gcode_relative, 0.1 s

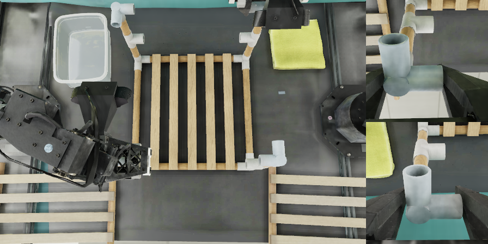R 190 -150 257, 0 -1 -100, -1 100 -1, 46. L -136 139 258, 0 -1 -100, -1 -100 1, 45. Camera -163 -1 811, 20 2 -98, 1 -100 -2

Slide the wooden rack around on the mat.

T1 G91 G1 X0.0 Y0.0 Z0.0 A0.4 B0.0 C0.4 S59.3
T2 G91 G1 X0.0 Y0.0 Z0.0 A-0.1 B0.3 C0.0 S57.3
